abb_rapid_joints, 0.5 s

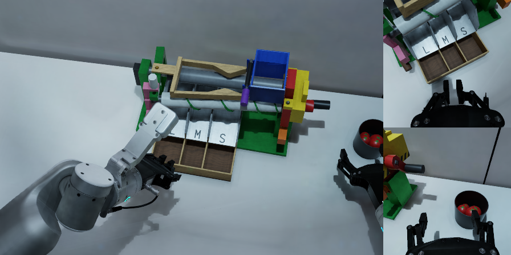R joints 30 48 -44 -81 57 7 -4, 629 -267 81, 91 27 -31, 28 -96 1, 70. L joints -42 37 45 -103 -81 57 35, 537 102 114, 62 -31 -72, -44 -90 1, 11. Camera 103 -15 1043, 48 8 -87, 15 -99 0
T_ROB_R: MoveAbsJ [30.0,48.0,-44.1,-80.9,56.6,6.6,-4.2], vmax, fine, tool0;
T_ROB_R: g_MoveTo 70.4;
T_ROB_L: MoveAbsJ [-42.1,36.9,44.9,-103.0,-80.7,57.3,34.9], vmax, fine, tool0;
T_ROB_L: g_MoveTo 11.5;

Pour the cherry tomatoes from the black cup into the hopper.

T_ROB_R: MoveAbsJ [29.8,45.3,-43.9,-69.4,55.4,-1.7,3.0], vmax, fine, tool0;
T_ROB_R: g_MoveTo 70.7;
T_ROB_L: MoveAbsJ [-48.1,42.5,50.8,-103.9,-83.6,54.9,30.5], vmax, fine, tool0;
